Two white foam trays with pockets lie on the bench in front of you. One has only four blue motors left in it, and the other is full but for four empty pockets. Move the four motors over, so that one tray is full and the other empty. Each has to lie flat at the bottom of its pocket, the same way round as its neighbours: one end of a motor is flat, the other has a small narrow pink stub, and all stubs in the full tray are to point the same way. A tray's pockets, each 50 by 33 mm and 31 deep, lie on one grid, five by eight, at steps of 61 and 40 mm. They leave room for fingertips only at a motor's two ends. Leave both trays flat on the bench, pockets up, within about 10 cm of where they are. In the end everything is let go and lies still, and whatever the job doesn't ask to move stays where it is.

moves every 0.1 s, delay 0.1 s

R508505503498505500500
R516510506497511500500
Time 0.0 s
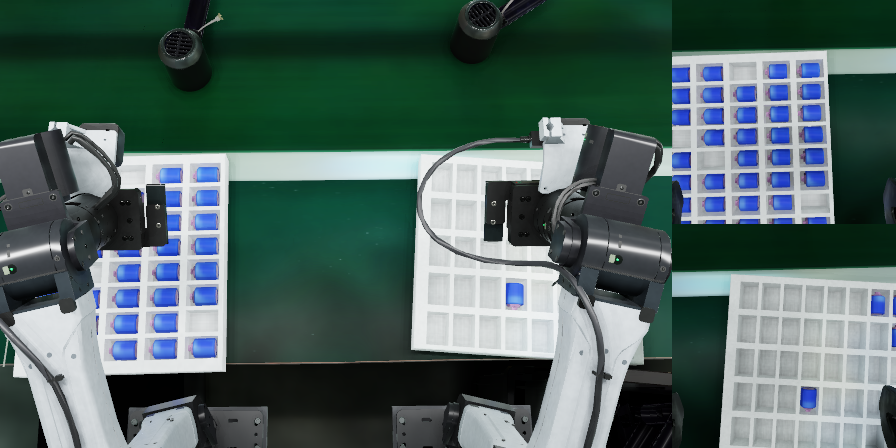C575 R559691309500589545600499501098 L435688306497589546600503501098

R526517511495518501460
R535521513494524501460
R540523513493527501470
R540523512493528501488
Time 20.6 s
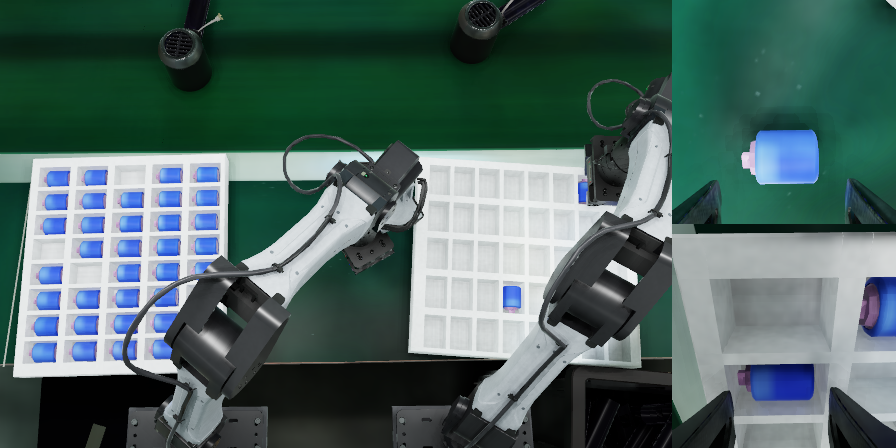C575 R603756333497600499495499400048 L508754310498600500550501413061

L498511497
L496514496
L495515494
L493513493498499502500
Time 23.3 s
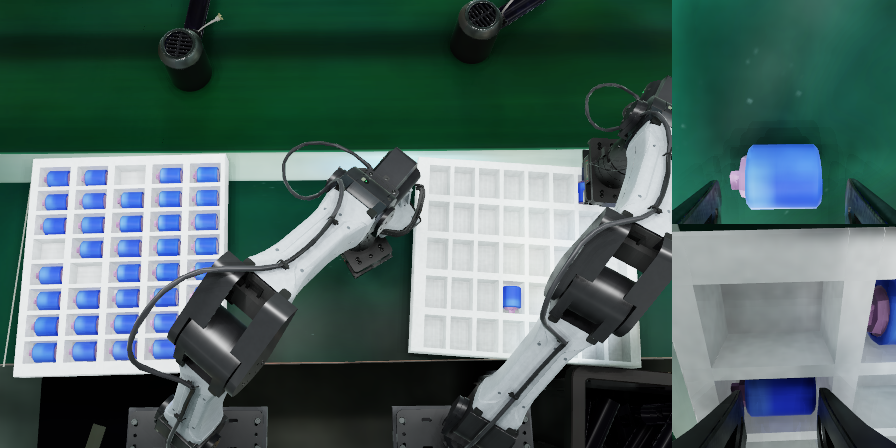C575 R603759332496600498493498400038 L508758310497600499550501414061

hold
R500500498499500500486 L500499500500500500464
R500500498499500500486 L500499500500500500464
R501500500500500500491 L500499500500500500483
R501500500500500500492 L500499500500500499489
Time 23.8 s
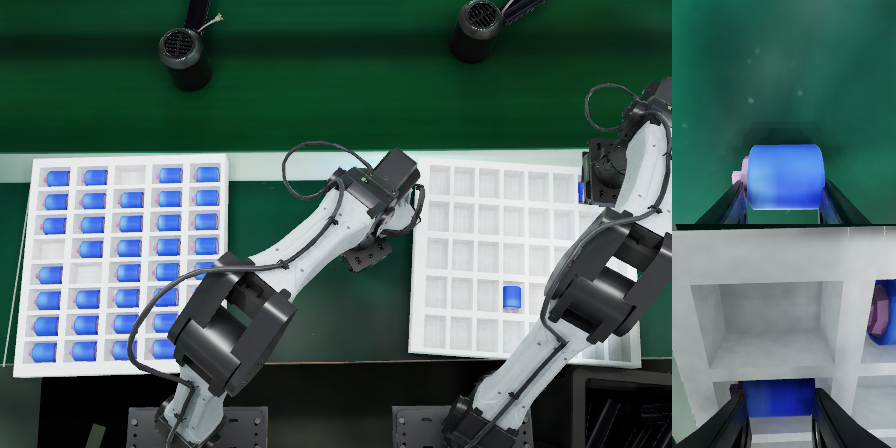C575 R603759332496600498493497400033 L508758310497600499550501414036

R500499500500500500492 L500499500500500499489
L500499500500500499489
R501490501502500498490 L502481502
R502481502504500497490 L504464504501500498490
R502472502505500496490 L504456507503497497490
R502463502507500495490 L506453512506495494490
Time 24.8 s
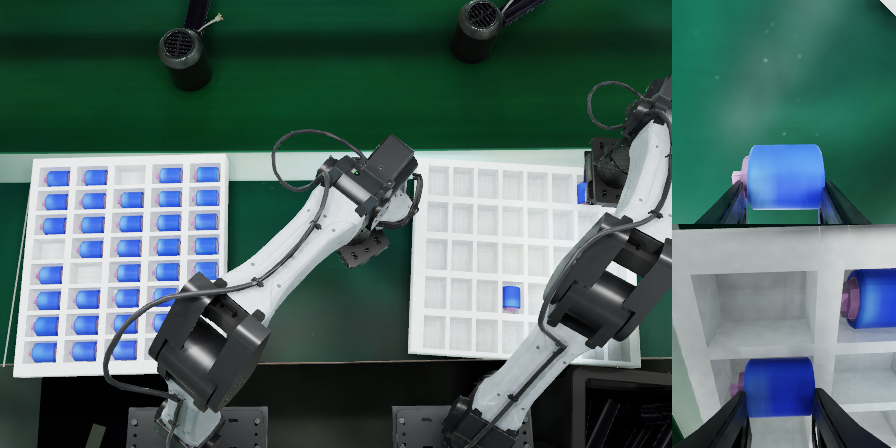C575 R602753331496600498493498400033 L503742309499600502557502418036

R474463507508495495490 L456493500501486500490
R463470504506493497490 L456497499501486500490
R459476502505493497490 L457497499502486499490
R459478503505493497490 L457496501502487499490
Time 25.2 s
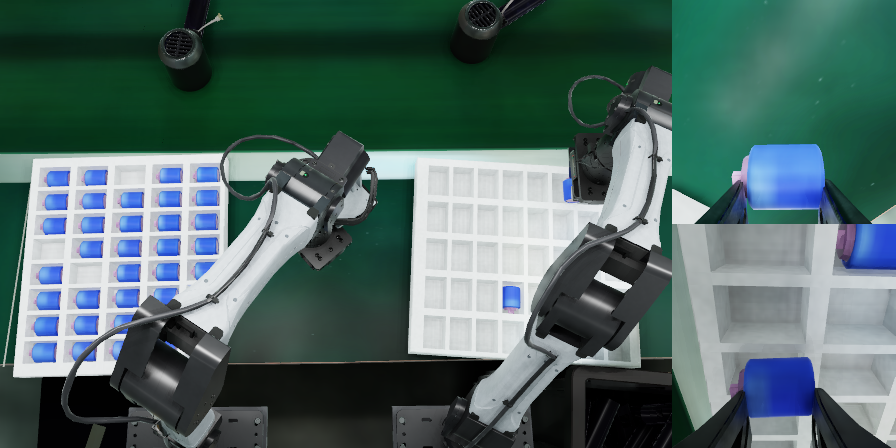C575 R591749331497600498501498400033 L488742307498600501568502427036

R459478503506493497490 L457495501502487499490
R460477503506494497490 L458496501502487500490
R460478502506494497490 L458497500502488500490
R460479503506494497490 L458497500503489500490
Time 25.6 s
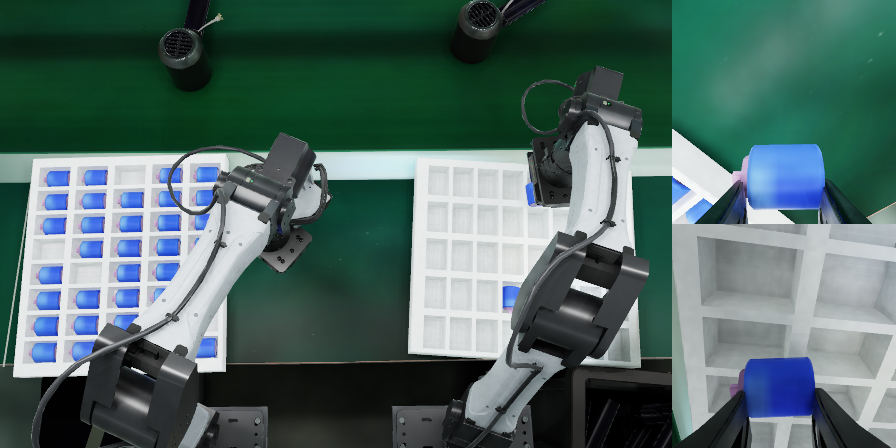C575 R576749329497600496510497401033 L475741306499600502579502438036

R460480503506494498490 L457497500503489500490
R460480503507494498490 L457497499503490500490
R460480503507495498490 L457498500502490501490
R459480502507495498490 L457498499502491501490
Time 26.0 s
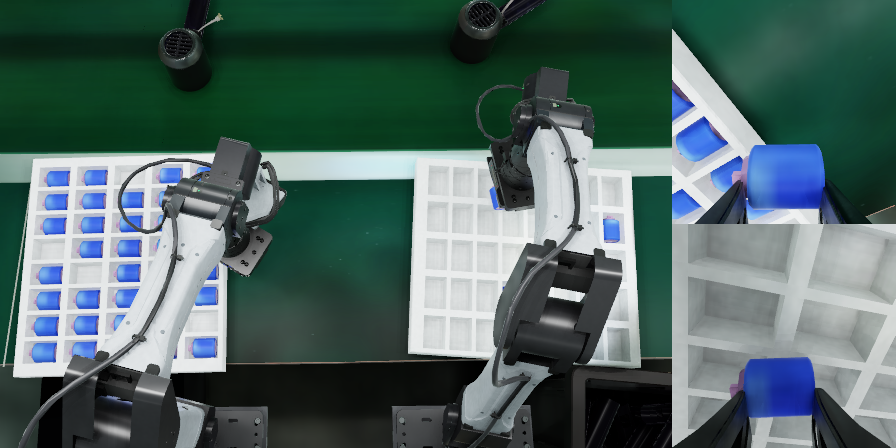C575 R562749327497600495519496402033 L461741304499600503587503451036

R459481503506495499490 L456499499502491501490
R459482502506495499490 L456498499502491501490
R459482502506495499490 L457498499502491501490
R459482501506495499490 L457498498502492501490
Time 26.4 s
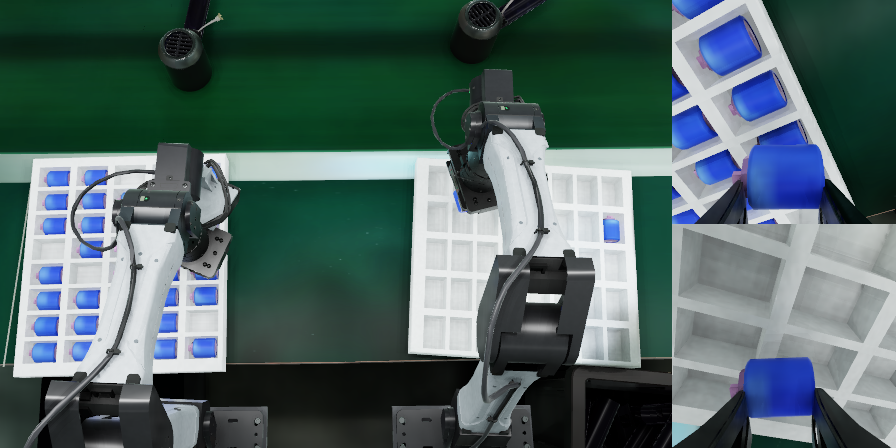C575 R547748326498600494527495404033 L447741303498600504593504463036

R459481501506495500490 L457499498502492501490
R459482500506495500490 L457498498502492501490
R459482500506495500490 L457499498501492501490
R458482501505494500490 L457499497501492501490
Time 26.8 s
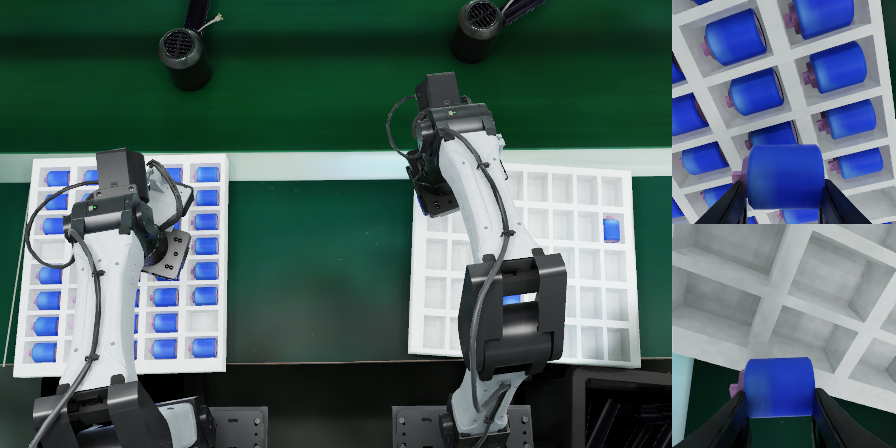C575 R531748325499600494536495407033 L431741301496600505597505478036

R458482502505495501490 L457499498502492501490
R457483504505495501490 L457499499502492501490
R457489506505495501490 L457499500501492501490
R458496506504495501490 L457499502501492501490
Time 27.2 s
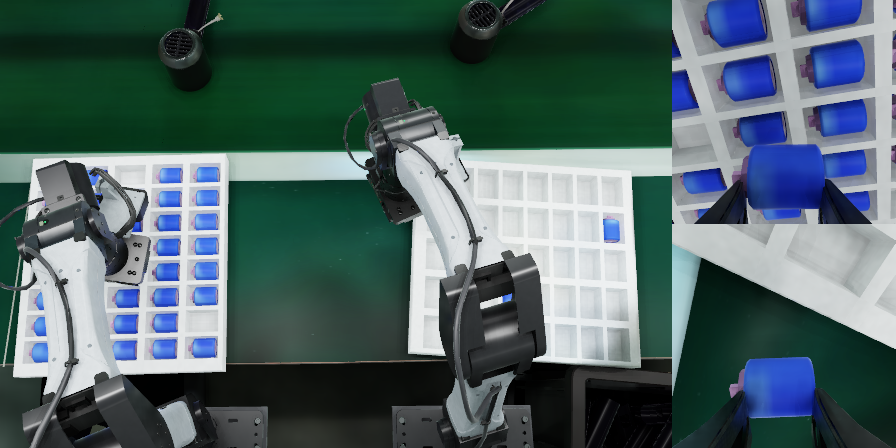C575 R519747323499600495543496410033 L420741298495600505599505489036

R472497505503497501490 L468497506501495501490
R479502507504498501490 L470497507502496501490
R482504509505497502490 L471498506502496501490
R483508508504497502490 L470499505502495501490
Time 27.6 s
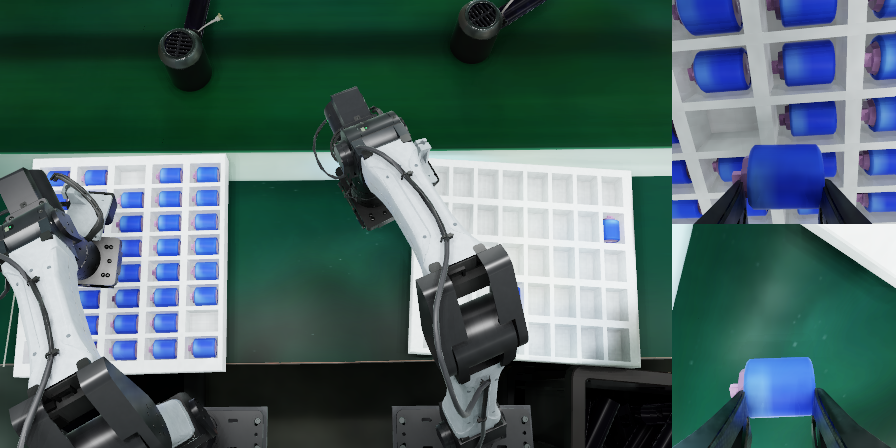C575 R511751323500600495547496412033 L410742297494600505600506497036

R487506503502497501490 L476499506502497501490
R492507502502497501490 L480500507502498501490
R494507502502498501490 L483502507502498501490
R495507501501498501490 L484502506
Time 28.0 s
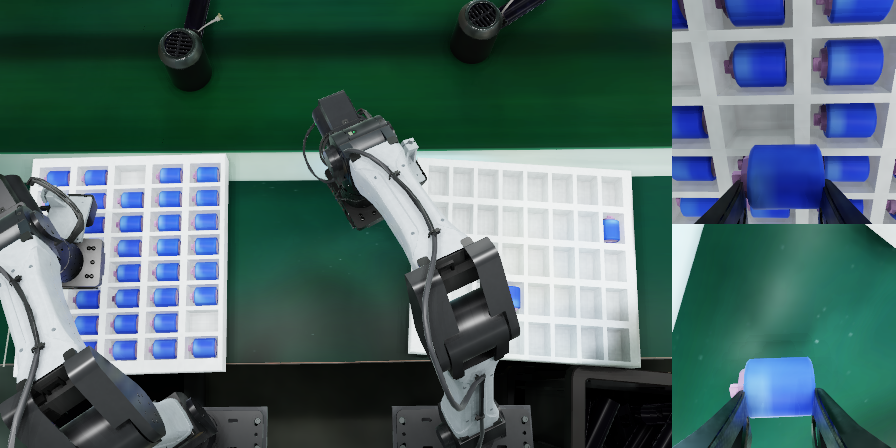C575 R509754323500600496548496413033 L406743296494600505600506501036

R496505500 L487501505501498500490
R496500501502498501490 L490503505
R496497502502498501490 L491505506
R496496502502498501490 L492506505
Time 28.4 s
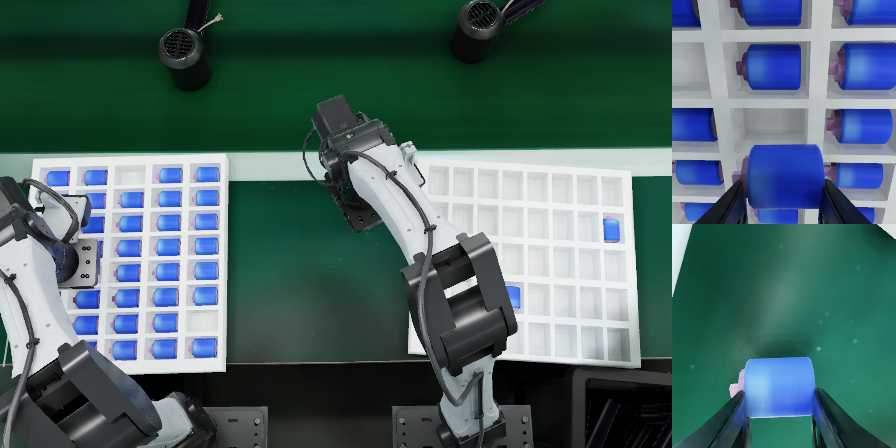C575 R509756322500600495548495413033 L404744297493600506600507502036

R496496503502498501490 L493508503
R496496503502498501490 L495508501
R496496503502498501490 L497507499
R497496503 L497507497
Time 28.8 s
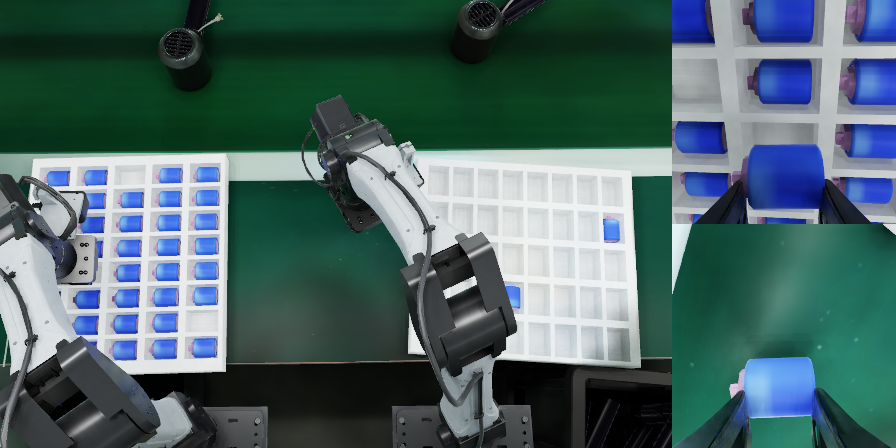C575 R508756322500600495549496413033 L403745298492599507600508502036

R498496502 L497506497
R499496502 L497506497
R499496502 L498506498
R499496502 L499505499
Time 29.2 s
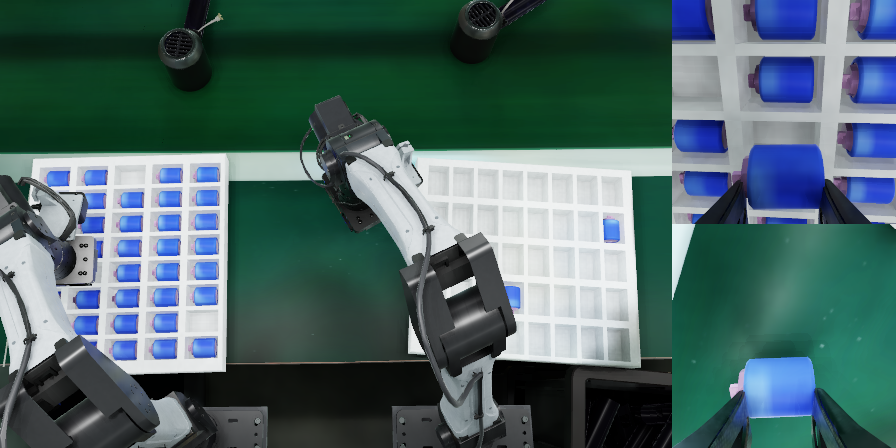C575 R508756322500600495550496414033 L403746298493600506600507503036

R499496502 L499503500
R499496502
R499496502
R499496502
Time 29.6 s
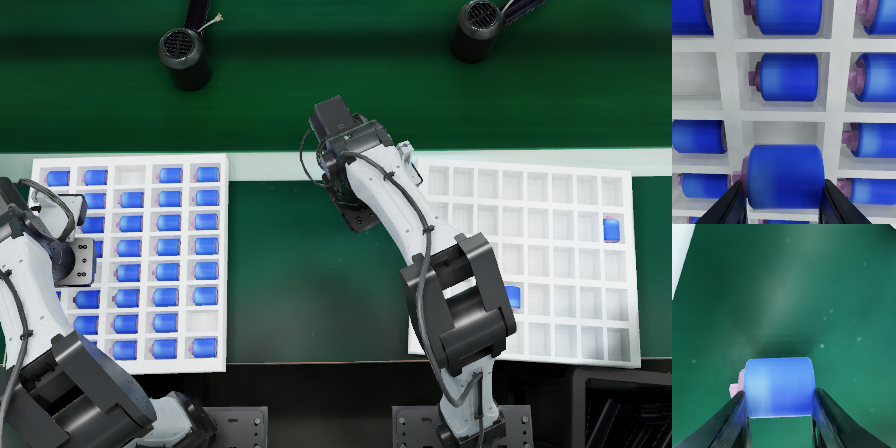C575 R508756322500600495550496414033 L402746298493600506600507503036

R499496502
R499496502
R499496502
R499497502
R500497501
R500498500
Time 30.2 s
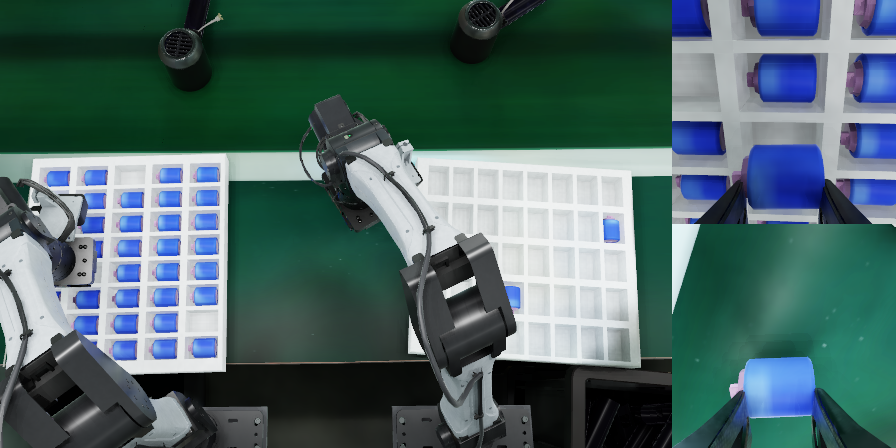C575 R508756323500600496550497414033 L403746298494600506600506503036

R500498500
hold
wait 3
R500502500 L500503499
R500504500 L500506499498500499490
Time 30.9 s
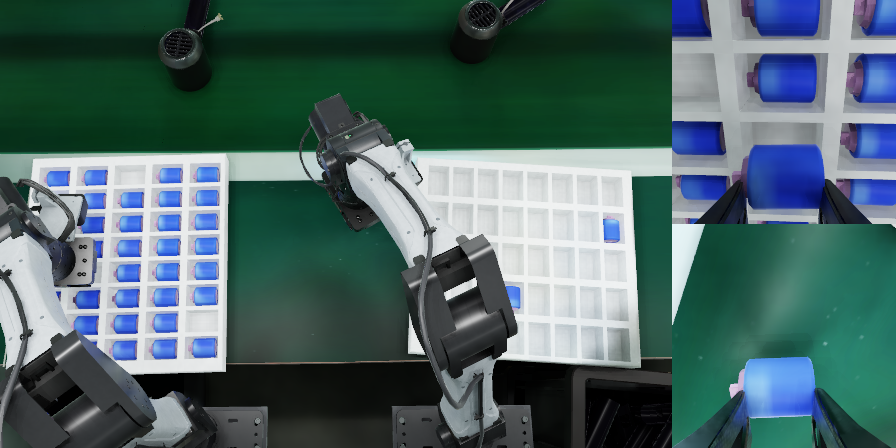C575 R508755323499600496550497414033 L402746298493600506600507503036

R500506500 L501508497497500498490
R501508498 L501510496496500498490
R501509497 L501508496497500498490
R502511495 L500508496497500498490
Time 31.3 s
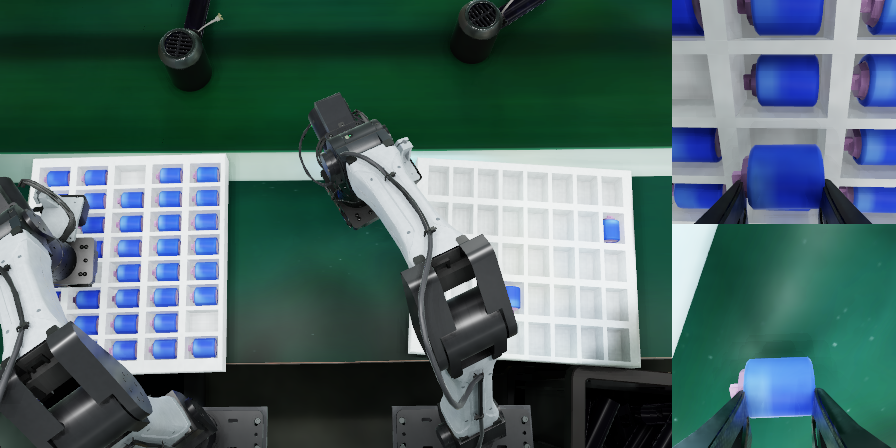C575 R507755325498600499550500414033 L402749298495600503600505503036

R503513493 L500509497497500498490
R503514492497500499490 L501509498497501498490
R504515491496500499490 L501509499
R504514491496500499490 L500508500498501499490
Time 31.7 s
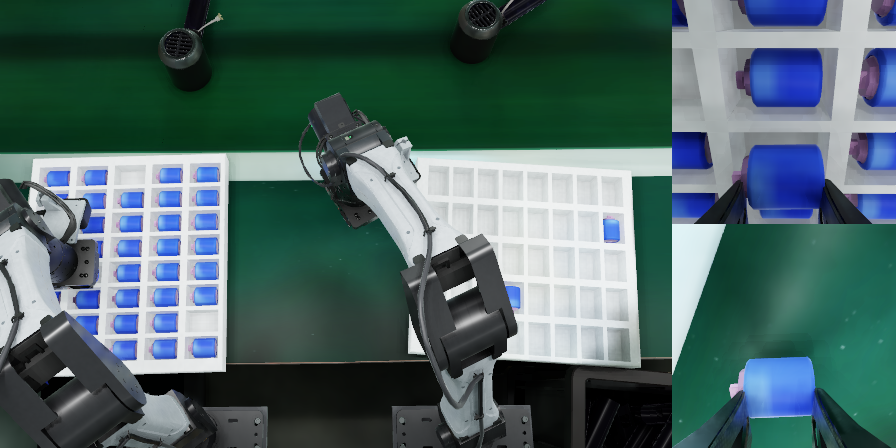C575 R507756325498600500550501414033 L402752297497600501600503503036

R503513492496500499490 L500509500
R504513491496500499490 L501510499498500499490
R503513491496500499490 L500509500498500499490
R504513491495500498490 L501509499497500498490
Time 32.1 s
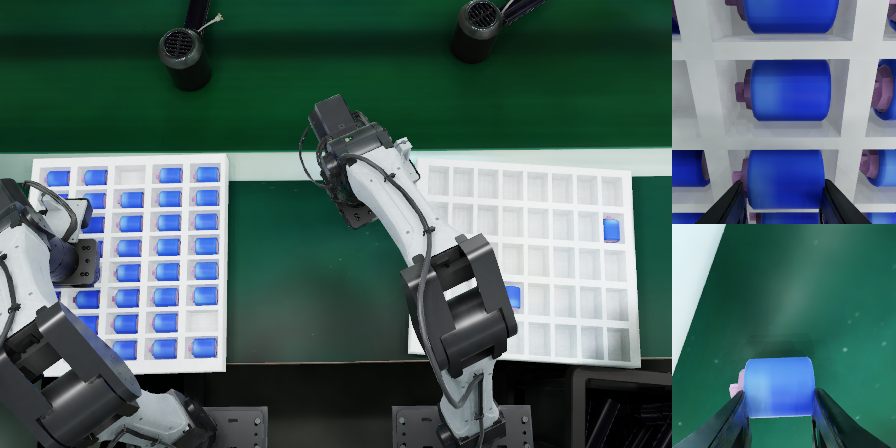C575 R507757325498600500550501414033 L402755298498600500600502502036

R504512492496500498490 L501510499497500498490
R503512492496500499490 L500505500
R503512492496500499490
R504512491496500498490
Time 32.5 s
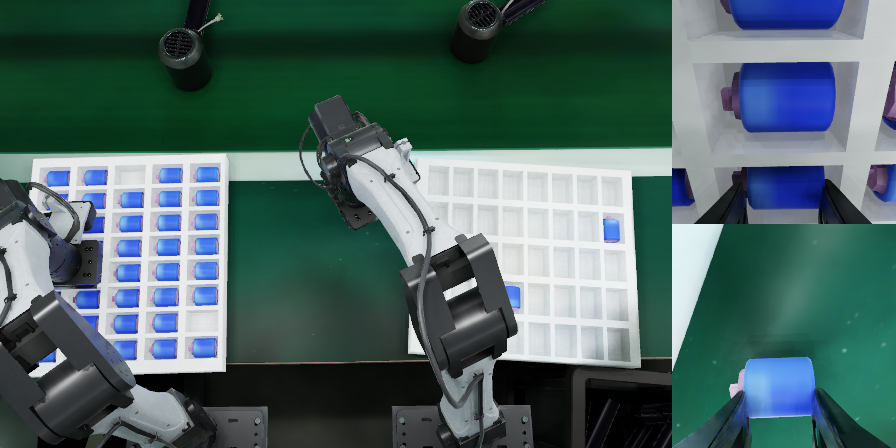C575 R507757325498600500550501414033 L402757297500600497600500502036

R503511493496500499490
R502508495497500499490
R501507497
R501506497
